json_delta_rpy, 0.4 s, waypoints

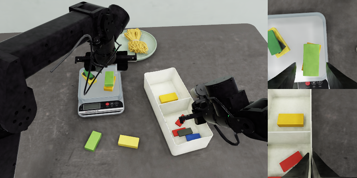R 301 -196 60, 67 12 -74, 18 -98 0, 5. L 436 59 112, 33 -1 -94, -5 -100 -1, 44. Camera -73 29 609, 65 -6 -76, -10 -100 0

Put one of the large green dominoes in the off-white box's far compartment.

{"right": {"position": {"x": -0.4, "y": -0.2, "z": 0.0}, "rotation": {"roll": 0.0, "pitch": 0.0, "yaw": 0.1}, "grip": 0.00}, "left": {"position": {"x": 10.0, "y": -2.1, "z": -30.1}, "rotation": {"roll": 0.5, "pitch": 0.1, "yaw": -1.0}, "grip": 0.51}}
